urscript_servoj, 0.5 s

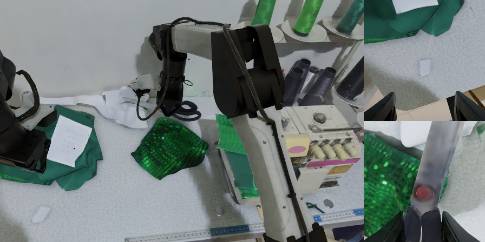R joints 17 143 119 -62 0 -63, 473 -75 96, 6 2 -100, 98 -17 5, 35. L joints 5 87 53 -51 2 27, 263 237 163, 9 -4 -100, -37 -93 0, 54. Camera -81 28 656, 66 -18 -73, -15 -98 10
servoj([0.3006, 2.5003, 2.0740, -1.0812, -0.0005, -1.0978]) # right
rq_move(165) # right
servoj([0.0897, 1.5198, 0.9310, -0.8981, 0.0435, 0.4733]) # left
rq_move(114) # left

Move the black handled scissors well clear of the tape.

servoj([0.1650, 2.6244, 2.2258, -1.1730, 0.0020, -1.1441]) # right
rq_move(201) # right
rq_move(111) # left
